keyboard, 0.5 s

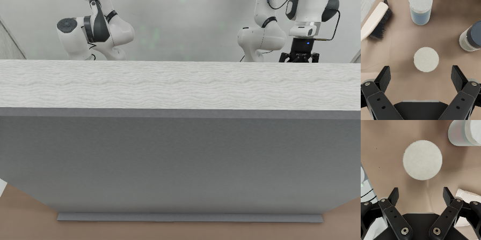R -397 740 718, 0 100 -1, -18 -1 -98, 87. L 484 606 679, 0 88 -47, -100 0 0, 88. Camera 879, 1 80 60, 100 -1 0

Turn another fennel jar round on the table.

R> d30 f34 s8
